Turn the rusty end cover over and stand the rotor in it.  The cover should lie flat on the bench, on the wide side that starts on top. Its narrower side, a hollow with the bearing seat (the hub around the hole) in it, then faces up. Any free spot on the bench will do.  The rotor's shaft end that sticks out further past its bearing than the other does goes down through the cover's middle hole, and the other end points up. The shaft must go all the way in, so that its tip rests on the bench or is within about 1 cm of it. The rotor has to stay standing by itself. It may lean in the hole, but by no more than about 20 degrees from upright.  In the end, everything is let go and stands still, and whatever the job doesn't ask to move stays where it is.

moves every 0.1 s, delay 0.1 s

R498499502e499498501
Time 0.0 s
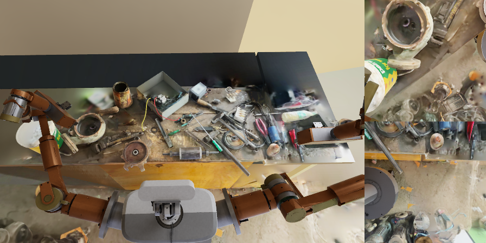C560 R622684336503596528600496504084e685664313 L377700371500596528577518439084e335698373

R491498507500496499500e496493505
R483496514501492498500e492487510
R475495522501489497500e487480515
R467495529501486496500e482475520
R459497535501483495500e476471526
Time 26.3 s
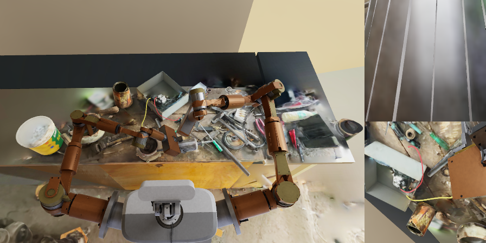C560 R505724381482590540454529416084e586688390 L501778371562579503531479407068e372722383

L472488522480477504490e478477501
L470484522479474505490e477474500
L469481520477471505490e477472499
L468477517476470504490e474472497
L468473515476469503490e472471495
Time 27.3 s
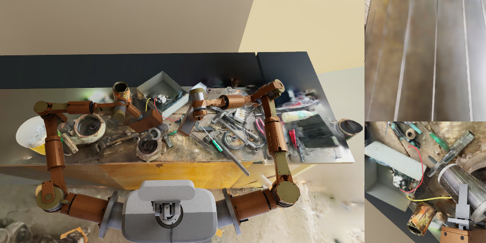C560 R505724381482590540454529416084e586688390 L466756382551585487585453525068e347696377

L479457496475473500490e474477486
L481456494475475500490e475479485
L484456493476476500490e477481485
L487457492479479499490e479484485
L488459491481482499490e481486486
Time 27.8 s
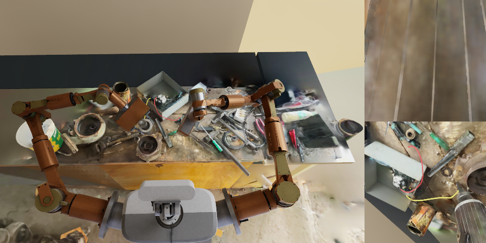C560 R505724381482590540454529416084e586688390 L456736377558578476560478577068e335686370

L490462491482485499490e483488487
L492467492485487499490e486490489
L495472494488490498490e489493491
L497478495491493498490e492495493
L499486497495496499490e496496496
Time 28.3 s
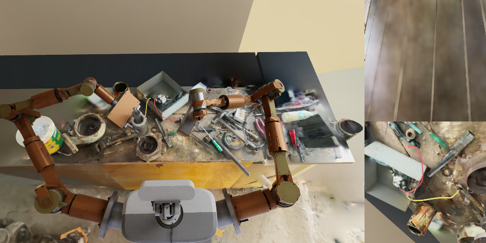C560 R505724381482590540454529416084e586688390 L452722373564571470542500591068e328681365

L501492499e499498498
L502495500
L502496501
L502496501
L502495500
L502495500
L502496500
L502496500
L502496500
L502496500
L502495500
L502495500
L502496500
L502496501
R490506496500497499500e492501500 L502496500
R466523483501491498500e471505498 L502496500
R442542467502485497500e449509494 L502496500
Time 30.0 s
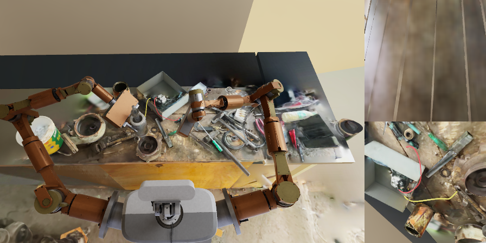C560 R499728378482590540459530414084e580689388 L452721373564571470541501591068e327681364

R434551456503481496500e438511489 L502495500
R442548456503482496500e443510486 L502495501
R462533468503487498500e461507489 L502496500
R485513486502494499500e484503495 L503496500
R497502497 L503496500
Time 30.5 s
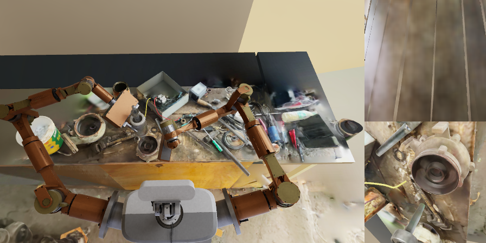C560 R476747360476589539484536408084e559693384 L451721373564571470541501591068e327681365

L502496500
L502495501
L502496501
L502496500
L502496500
L502496500
L502495500
L502495500
L502496500
L502496500
L502496500
L503496500
L506518503e501509503
L509560504e502526507
L508570502e501531507
L504537498e501517503
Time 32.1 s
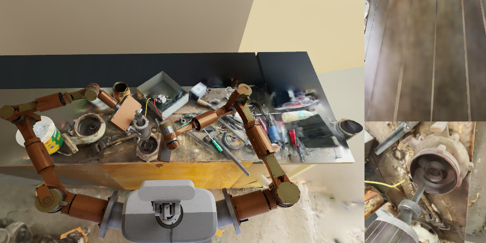C560 R476747360476589539484536408084e559693384 L453741374564571470541501591068e328686366

L503504499
L503494501
L502496500
L502496500
L503496500
L503496501
L502496501
L502496501
L502496500
L502496500
L502496500
L502496501
L502496501
L502500501
L502505501
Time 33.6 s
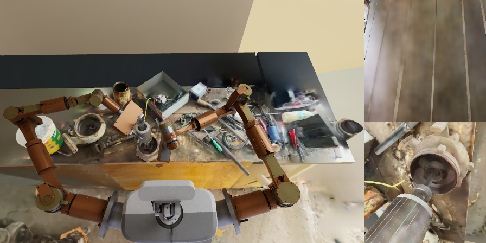C560 R476747360476589539484536408084e559693384 L454743373565570470541501591068e328690367

L502506501
L502502501
L502501500
L502503500
L502503501
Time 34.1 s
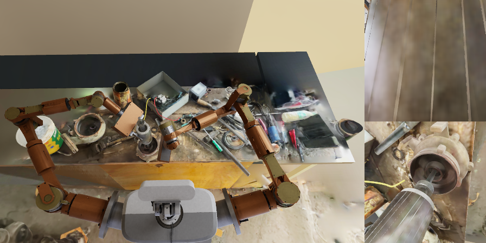C560 R476747360476589539484536408084e559693384 L454747373565570470541501591068e328692367

L502503501
L502502500
L502502500
L503501500
L503500501
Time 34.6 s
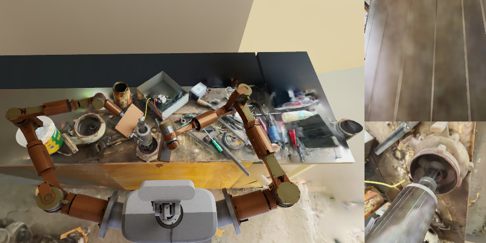C560 R476747360476589539484536408084e559693384 L453750373565570470541501591068e328693367

L502500501e499507500
L502500501e499508500
L502500501
L502499500
L502498500
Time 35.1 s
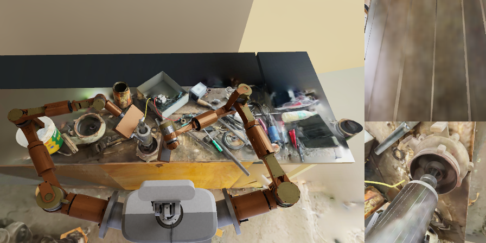C560 R476747360476589539484536408084e559693384 L453752374564570470541501591068e328695367

L502498500
L503499501
L503499501
L502499500
L502499500
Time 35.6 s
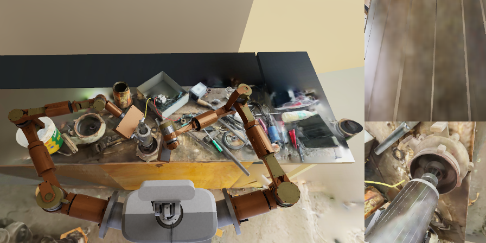C560 R476747360476589539484536408084e559693384 L454753373565570470541501591068e328696367

L502499501
L502498501
L502498501
L503498500
L503497501
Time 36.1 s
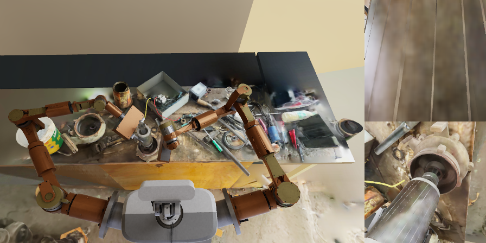C560 R476747360476589539484536408084e559693384 L453754373565570470541501591068e328697367

L502497501e499505500
L502497500e499505500
L502497500
L502496501
L503496500
